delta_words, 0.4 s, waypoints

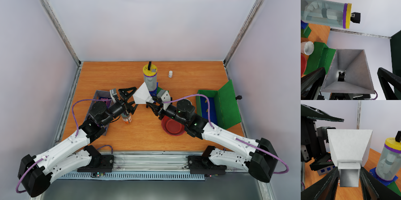R -6 673 390, -82 13 56, 57 2 82, 33. L -80 654 408, 74 0 67, -8 -99 10, 91. Camera 966, -1 86 51, 100 1 0

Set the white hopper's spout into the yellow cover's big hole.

R left 1 up 5 away 6 cw 2 tipleft 1 close 7 L open 1
